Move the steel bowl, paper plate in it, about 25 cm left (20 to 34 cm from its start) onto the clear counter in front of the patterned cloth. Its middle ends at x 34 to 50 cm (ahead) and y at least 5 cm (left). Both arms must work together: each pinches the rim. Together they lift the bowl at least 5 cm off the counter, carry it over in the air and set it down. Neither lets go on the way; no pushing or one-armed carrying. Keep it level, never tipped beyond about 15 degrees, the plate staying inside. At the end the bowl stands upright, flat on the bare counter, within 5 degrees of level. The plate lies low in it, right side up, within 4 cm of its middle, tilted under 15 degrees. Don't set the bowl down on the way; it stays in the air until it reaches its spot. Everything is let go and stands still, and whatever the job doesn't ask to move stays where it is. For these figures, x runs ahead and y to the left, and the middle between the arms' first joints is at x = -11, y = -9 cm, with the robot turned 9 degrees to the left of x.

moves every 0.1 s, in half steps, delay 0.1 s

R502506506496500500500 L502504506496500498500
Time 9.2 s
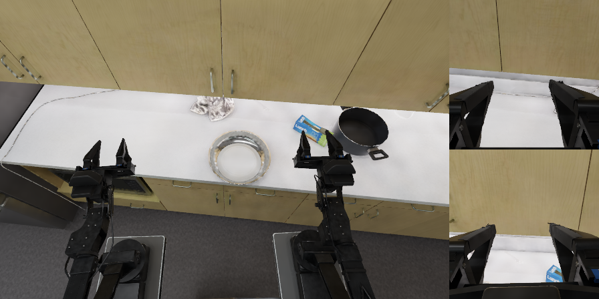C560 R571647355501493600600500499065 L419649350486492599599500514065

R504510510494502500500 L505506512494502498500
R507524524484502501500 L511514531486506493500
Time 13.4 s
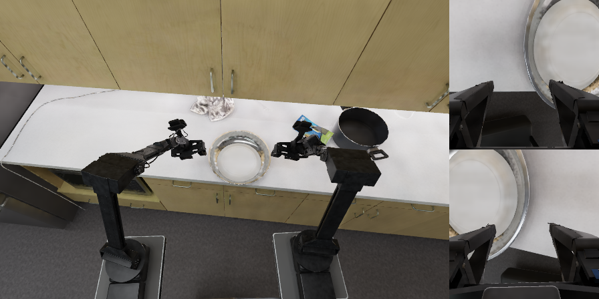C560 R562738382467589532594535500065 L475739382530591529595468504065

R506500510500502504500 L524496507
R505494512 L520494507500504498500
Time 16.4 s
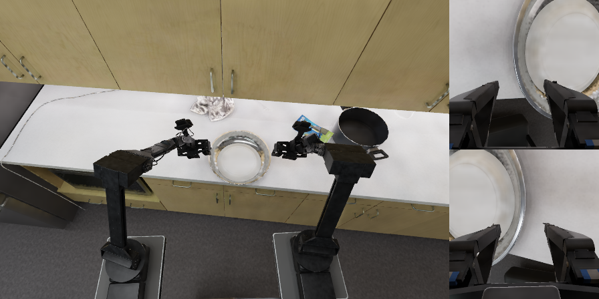C560 R562743387465589530593537498049 L481744386532591527594466503049

R477558525498498500492 L509566516496502502492
R473566529498498500493 L517574521498502502493
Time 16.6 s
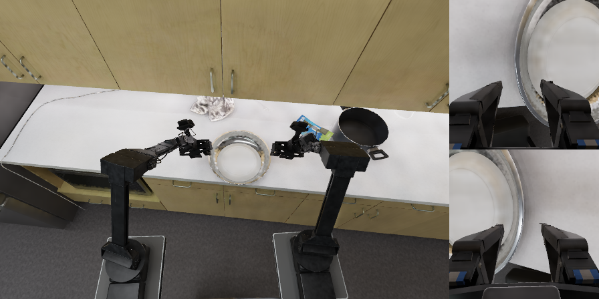C560 R561748390465589530593538498043 L482748389532591527594466503044

R471562527 L517570515
R473554519 L518564509
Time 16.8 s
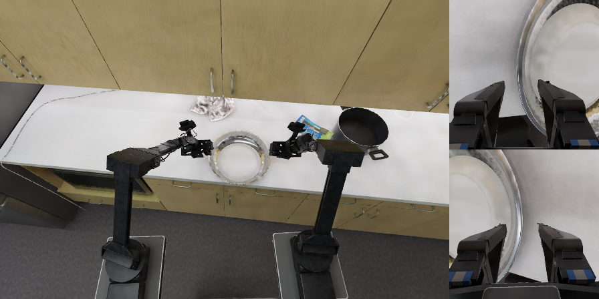C560 R559754393465589530593538498038 L483754392532591527594466504039

R475552515 L520560505
R479546513 L516556503
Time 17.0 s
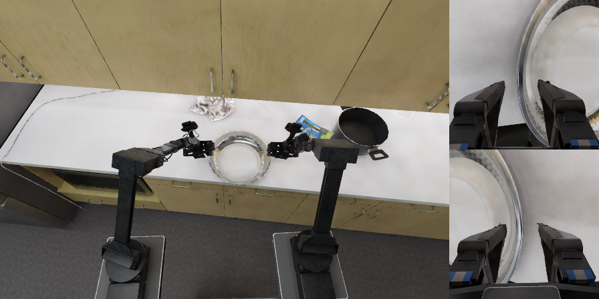C560 R558757394465589530593538498038 L484757393532591527594466504039

R480540509 L512550499
R484526503498498500461 L508534494496504502461
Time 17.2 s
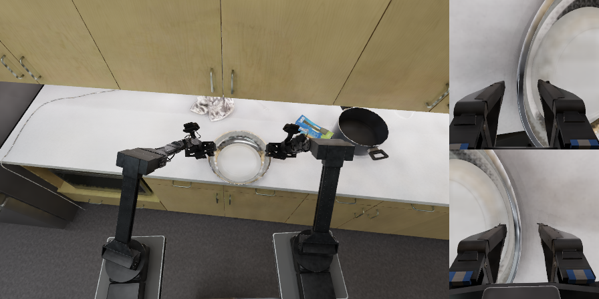C560 R557760396465589530593538498038 L486760394532591527594466504039

R488518497498498500461 L504524492496502502461
R488510495498498500476 L502520490496502502476
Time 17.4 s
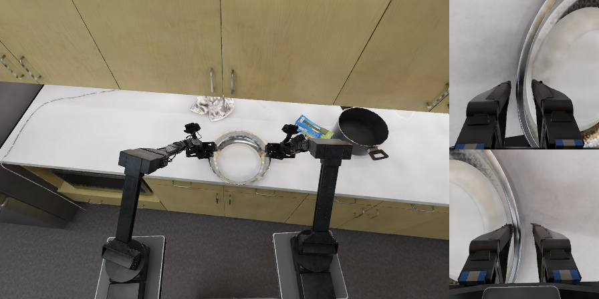C560 R556761396464589530593538498015 L487762394532591527594466503015

R498510496498500500494 L498520490496500500494
R496510494498500500493 L496520490496500500493
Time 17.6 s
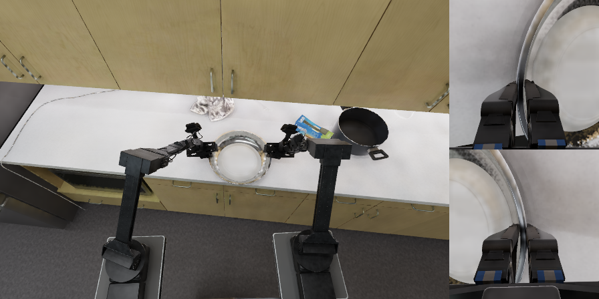C560 R555761396464589530593538499007 L487762394532591527594466502007

R496510496498500500493 L496520490496500500493
R496504494 L497510488
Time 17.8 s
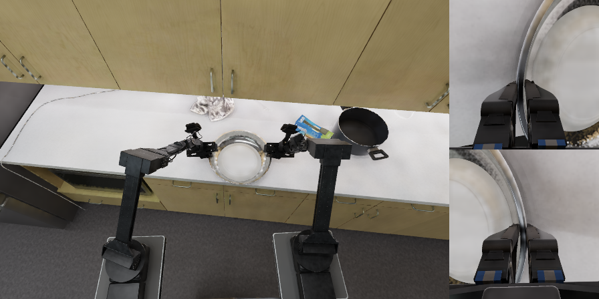C560 R555761397464588530593538499007 L487762394532591527594466502007

R498492494 L494498490
R494464494 L494470492
